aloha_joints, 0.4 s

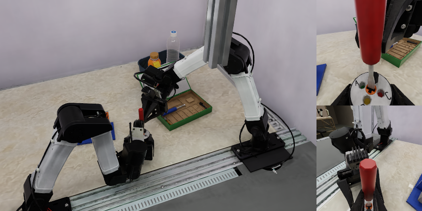R joints 44 115 73 -28 -76 -68, 173 -9 130, -61 76 -22, 78 62 -2, 15. L joints -87 123 38 71 -57 -13, 161 2 58, 86 -49 -14, -49 -87 0, 56. Camera -643 245 909, 72 -27 -64, -36 -93 -1
[-1.515, 2.147, 0.658, 1.234, -0.996, -0.221, 0.60, 0.761, 2.001, 1.275, -0.484, -1.332, -1.189, 0.16]

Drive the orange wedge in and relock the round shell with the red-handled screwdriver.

[-1.515, 2.147, 0.658, 1.234, -0.995, -0.221, 0.16, 0.762, 2.019, 1.269, -0.466, -1.332, -1.176, 0.00]
